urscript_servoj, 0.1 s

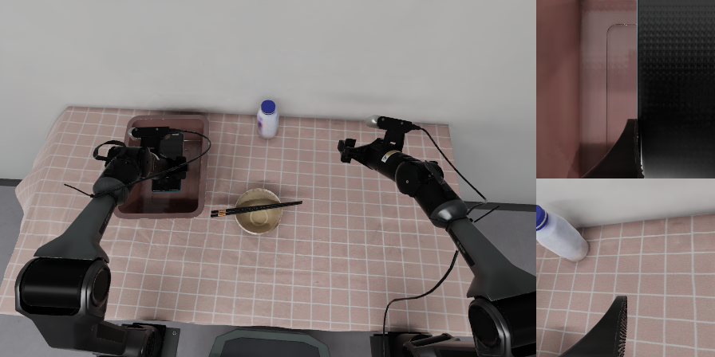R joints 12 95 -66 13 22 5, 439 -182 183, 65 25 -72, 5 -96 -28, 89. L joints 2 99 -67 -1 40 -3, 398 291 110, 36 -2 -93, 3 -100 3, 74. Camera 48 36 877, 40 0 -92, 3 -100 2
servoj([0.2074, 1.6521, -1.1553, 0.2353, 0.3885, 0.0924]) # right
rq_move(28) # right
servoj([0.0277, 1.7247, -1.1637, -0.0159, 0.7051, -0.0448]) # left
rq_move(66) # left

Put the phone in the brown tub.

servoj([0.2131, 1.5845, -1.0605, 0.0836, 0.2836, 0.0906]) # right
rq_move(25) # right
servoj([0.0334, 1.8309, -1.1400, 0.0221, 0.5946, -0.0604]) # left
rq_move(115) # left
